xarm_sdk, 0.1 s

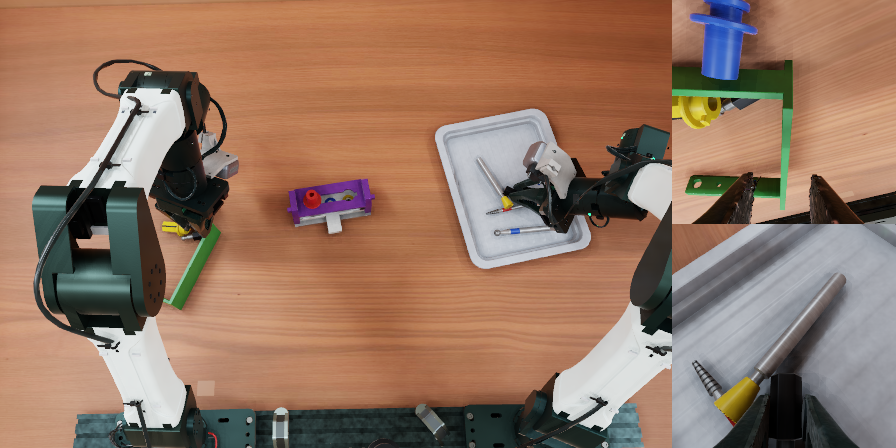R 365 -271 21, 34 65 -68, 86 -51 -5, 14. L 299 240 78, -36 4 -93, -41 -91 11, 25. Camera 17 19 892, 33 1 -95, -2 -100 -2
right.set_servo_cartesian([364.6, -271.1, 21.5, -175.5, -47.0, 56.0])
right.set_gripper_position(138)
left.set_servo_cartesian([298.9, 239.6, 77.7, 173.0, 20.4, -26.5])
left.set_gripper_position(241)

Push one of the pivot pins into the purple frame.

right.set_servo_cartesian([396.6, -277.8, 60.2, -180.8, -46.1, 67.5])
right.set_gripper_position(0)
left.set_servo_cartesian([299.1, 239.6, 77.7, 173.0, 20.4, -26.5])
left.set_gripper_position(246)
